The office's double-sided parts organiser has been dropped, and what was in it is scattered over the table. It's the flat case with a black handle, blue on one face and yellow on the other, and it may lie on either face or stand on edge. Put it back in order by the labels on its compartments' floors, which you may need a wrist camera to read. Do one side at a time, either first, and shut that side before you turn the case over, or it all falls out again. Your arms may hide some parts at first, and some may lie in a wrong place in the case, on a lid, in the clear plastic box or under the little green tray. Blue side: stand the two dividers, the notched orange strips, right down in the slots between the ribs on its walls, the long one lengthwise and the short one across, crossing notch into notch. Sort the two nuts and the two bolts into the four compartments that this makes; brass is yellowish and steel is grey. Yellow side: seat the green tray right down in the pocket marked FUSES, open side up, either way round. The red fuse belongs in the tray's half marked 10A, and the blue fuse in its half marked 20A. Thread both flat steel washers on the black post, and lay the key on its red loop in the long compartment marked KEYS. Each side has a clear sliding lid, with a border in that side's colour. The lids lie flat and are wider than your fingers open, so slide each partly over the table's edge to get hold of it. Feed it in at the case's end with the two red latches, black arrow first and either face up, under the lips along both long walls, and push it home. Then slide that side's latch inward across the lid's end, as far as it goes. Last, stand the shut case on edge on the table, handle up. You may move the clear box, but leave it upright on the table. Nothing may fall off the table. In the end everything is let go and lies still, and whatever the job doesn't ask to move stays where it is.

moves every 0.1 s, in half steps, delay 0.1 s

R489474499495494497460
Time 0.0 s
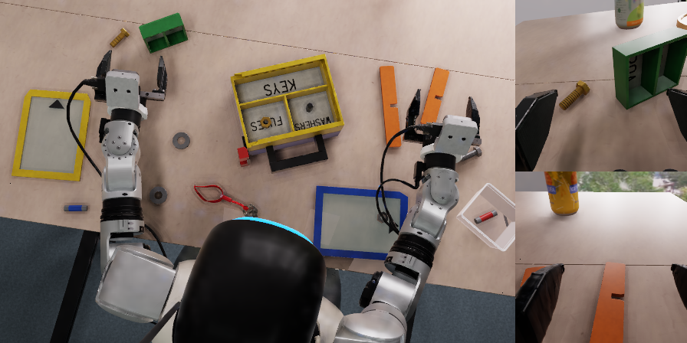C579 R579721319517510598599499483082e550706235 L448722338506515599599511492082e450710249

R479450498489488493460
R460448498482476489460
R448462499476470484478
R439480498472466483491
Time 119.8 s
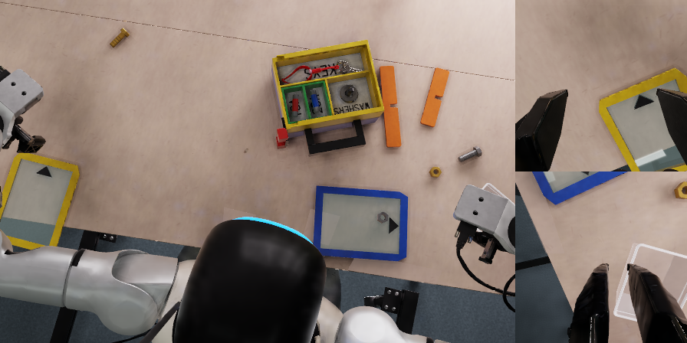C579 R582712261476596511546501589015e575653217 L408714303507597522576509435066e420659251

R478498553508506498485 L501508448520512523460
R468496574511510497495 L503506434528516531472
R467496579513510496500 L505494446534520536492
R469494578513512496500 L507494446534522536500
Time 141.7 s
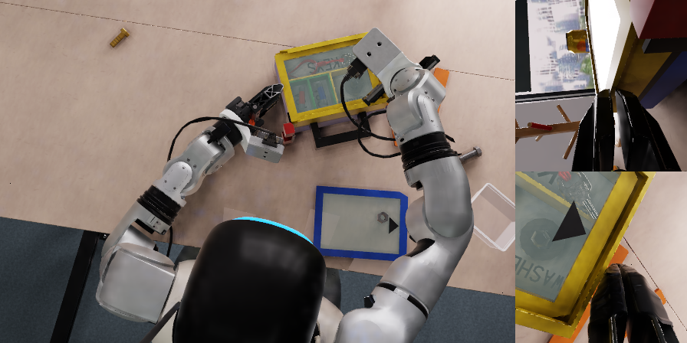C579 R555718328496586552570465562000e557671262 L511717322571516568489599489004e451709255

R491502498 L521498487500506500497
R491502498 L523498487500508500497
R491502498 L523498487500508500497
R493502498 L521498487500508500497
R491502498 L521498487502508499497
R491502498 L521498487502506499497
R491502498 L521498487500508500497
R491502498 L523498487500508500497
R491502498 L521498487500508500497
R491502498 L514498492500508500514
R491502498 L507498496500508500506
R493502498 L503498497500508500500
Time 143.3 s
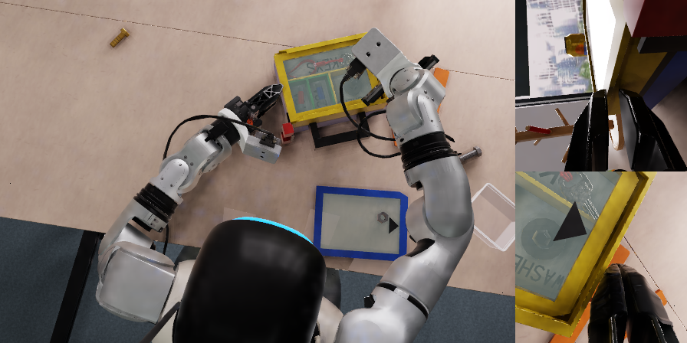C579 R554718328495586551570466563000e557671262 L510717322573517566488599488009e450708255

L489494493
R504502499 L494494495
R504502499 L501494496
L503494497
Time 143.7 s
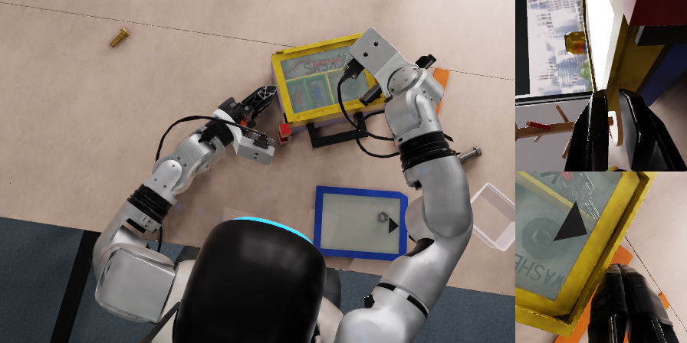C579 R553718328494586551569467564000e557671262 L508717321573517566488599488009e448708255

L503494497
L503496497
L503498497
L503500497
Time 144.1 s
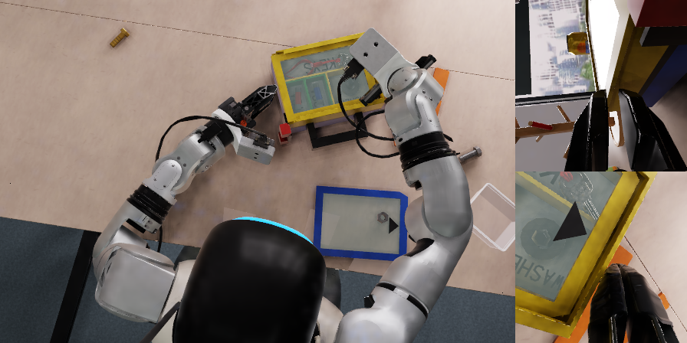C579 R553718328494586551569466564000e557671262 L508716321574516566488599489009e448708255

hold
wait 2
L502500499500500500491
L502500499500500500491
hold
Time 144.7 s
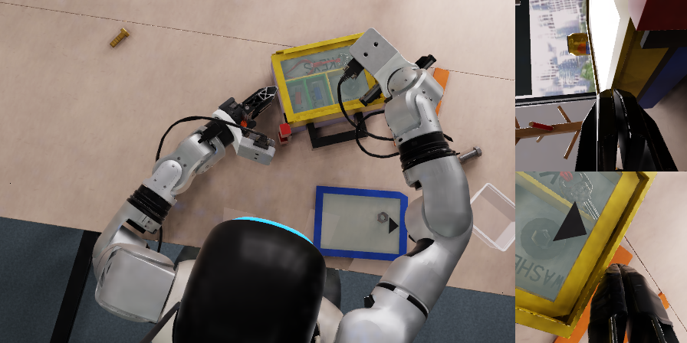C579 R553718328495586551569466564000e557671262 L508716321574516565489599489000e448708255

hold
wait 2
L507500502
L513500502
L518500505
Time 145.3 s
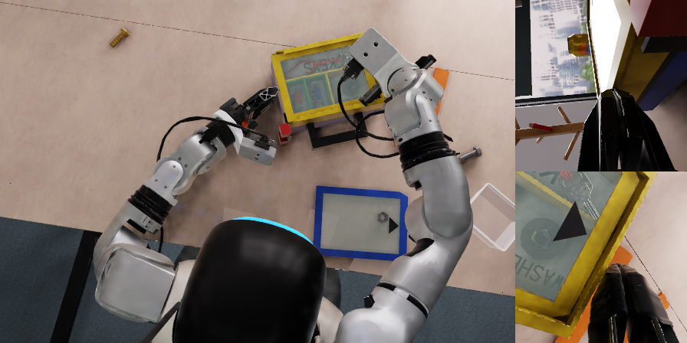C579 R553718328495586551569466564000e557671262 L509716321574516565489599489000e449708255

L518502505
L515502502
L514502498
L496498480
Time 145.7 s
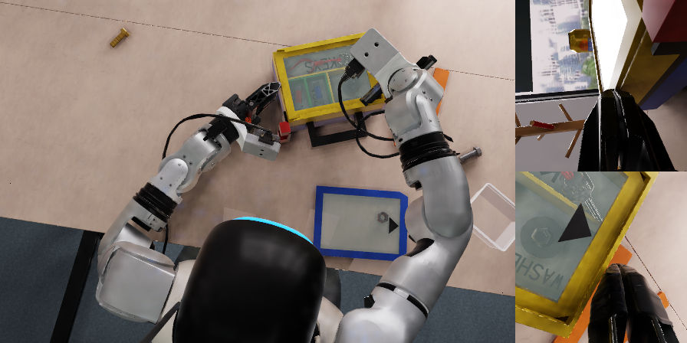C579 R554719328495586551570466563000e557671262 L510716323572515568489599489000e449708255

L481494464
L483484443
L486472441
L502472437
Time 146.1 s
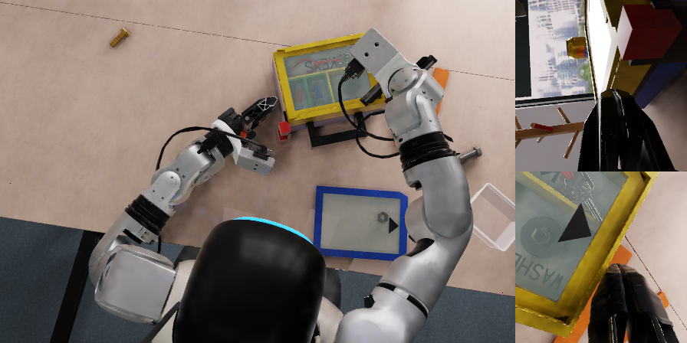C579 R554719328495586551570466563000e557671262 L508716315574517565488599488000e447708250

L509478434
L519488432
L523492430
L524510449
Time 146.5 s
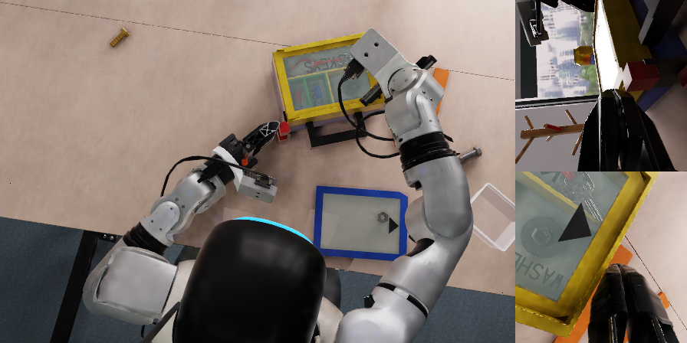C579 R553719328495586551569467564000e557671262 L510712302574516565489599488000e446708240

L524524470
L517522487
L510518491
L502508506
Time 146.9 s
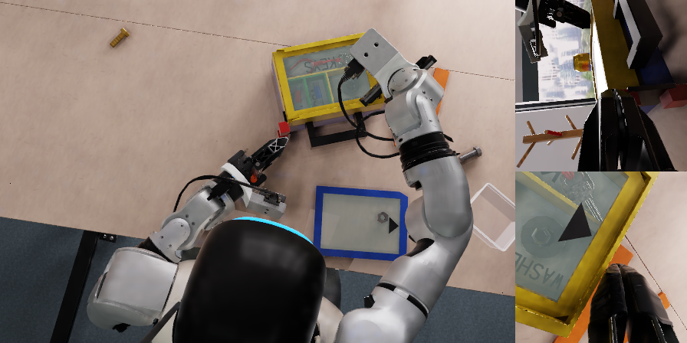C579 R553719328495586551569467564000e557671262 L512715299574515566489599489000e447709237

L499506517
L497506524
L492506528
L490508528
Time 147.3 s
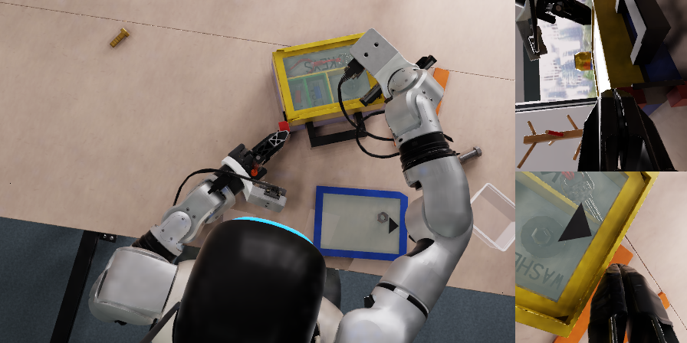C579 R553719328495586551569467564000e557671262 L513714302574515565489599491000e448709239

L488508531
L490508522
L493508511
L495508504
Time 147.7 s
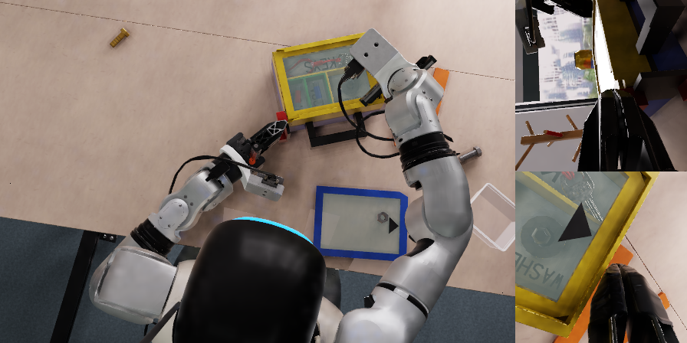C579 R553719328495586551569467564000e557671262 L512714306575514565489599491000e447709243

L495508504
L489484491
L481460479
L485460479
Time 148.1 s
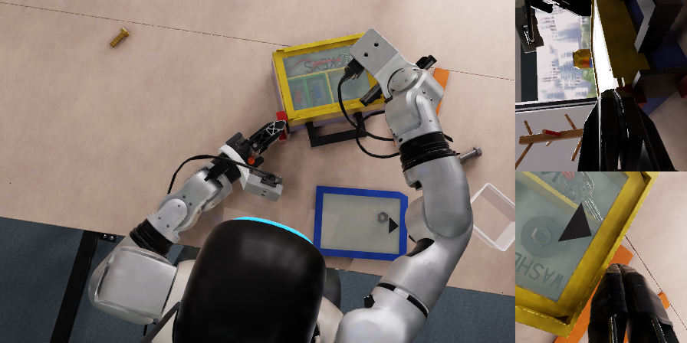C579 R553719328495586551569467564000e557671262 L511714305574516565488599489000e447709243

L497474489
L499494498
hold
hold
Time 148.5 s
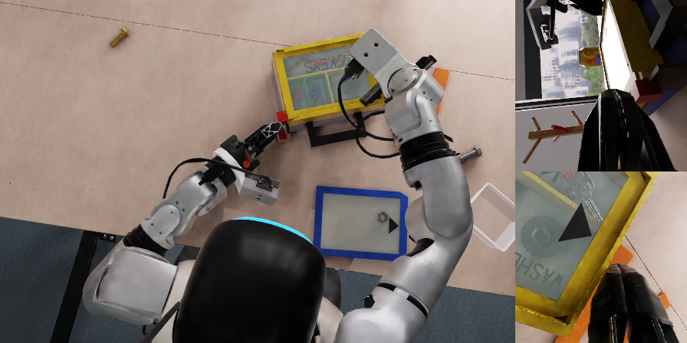C579 R553719328495586551569467564000e557671262 L510709304574516565488599490000e445708241

R504472499500496500500 L479488492501510498534
R507446496498490499500 L458476486503518495534
R498442486493476496500 L444462481504524493526
R494448481492468494500 L444454481502526487507
